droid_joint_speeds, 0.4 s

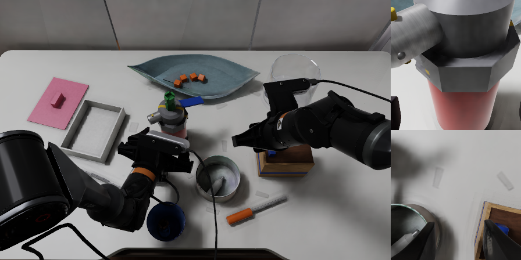R joints 25 85 -46 -1 31 13, 292 -159 142, 34 20 -92, 26 -96 -11, 35. L joints -57 124 -36 -45 -61 8, 325 43 75, 88 -24 -40, -27 -96 -2, 87. Camera 0 -28 706, 48 0 -88, 1 -100 0

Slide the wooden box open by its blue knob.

[0.07, 0.01, 0.06, -0.46, 0.23, 0.84, 0.64, -0.04, -0.44, 0.21, -0.07, 0.39, 0.36, 0.52]
